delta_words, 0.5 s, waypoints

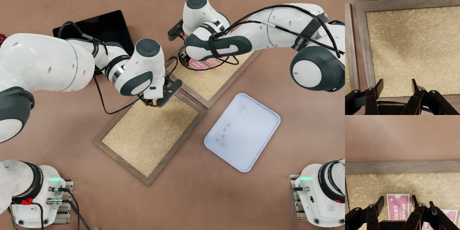R 72 1026 639, 0 100 0, 67 0 74, 65. L -81 973 429, 0 100 0, -66 0 -75, 65. Camera 1038, -1 94 34, 100 1 0

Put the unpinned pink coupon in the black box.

R up 5 near 1 tipaway 0 close 57 L right 1 tipaway 0 open 1
